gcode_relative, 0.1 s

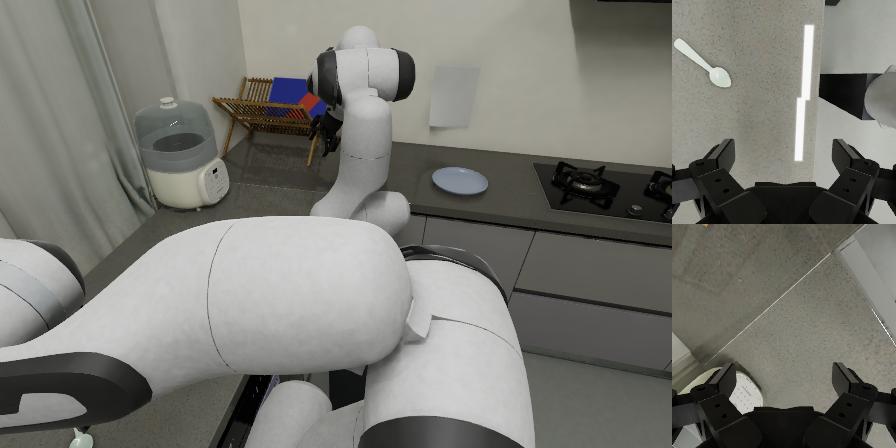R 250 -792 234, 50 -2 -87, -68 62 -40, 85. L 321 298 297, -2 -1 -100, -100 0 2, 85. Camera -114 472 816, 18 -79 -58, -97 -22 0

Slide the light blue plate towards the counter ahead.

T1 G91 G1 X-28.0 Y-15.4 Z-6.5 A-1.0 B0.0 C-2.2 S84.9
